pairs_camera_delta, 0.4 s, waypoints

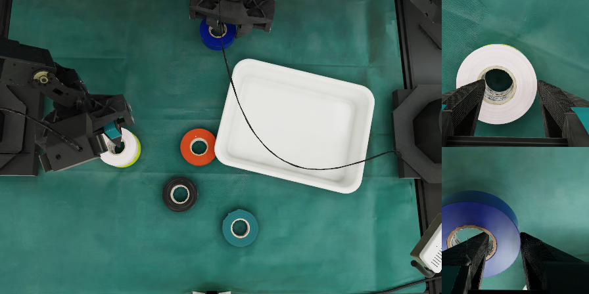R 18 -236 674, -2 17 99, 98 18 -1, 24. L -216 1 611, 13 52 84, -94 34 -7, 42. Camera 676, 3 -16 -99

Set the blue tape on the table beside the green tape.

R: position x=+5 y=+15 z=-60 rotation rx=-0.5 ry=+0.0 rz=-0.2 grip=-14 | L: position x=+18 y=-3 z=-5 rotation rx=+2.7 ry=+0.3 rz=+3.1 grip=+1
